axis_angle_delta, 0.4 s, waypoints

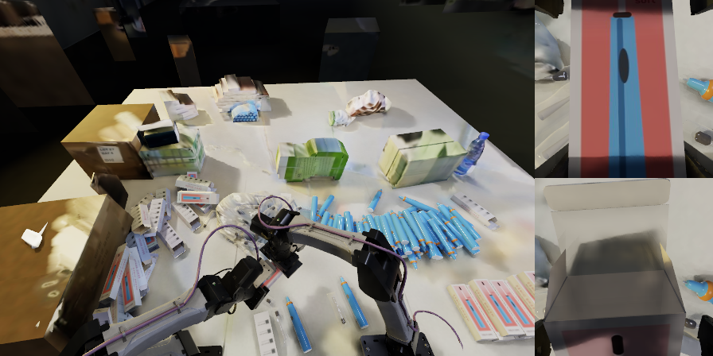R 239 19 108, -4 3 -100, -76 -65 2, 80. L 177 89 109, 37 -42 -83, -75 -66 -1, 49. Camera -98 61 882, 70 -2 -71, -5 -100 -2

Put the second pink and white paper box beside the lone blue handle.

right position: 0.0 -0.1 -0.1; rotation: 0.55 -0.66 0.50 0.7; gripper: 6.5
left position: 0.0 0.0 0.0; rotation: -0.82 0.31 0.47 0.4; gripper: 4.3
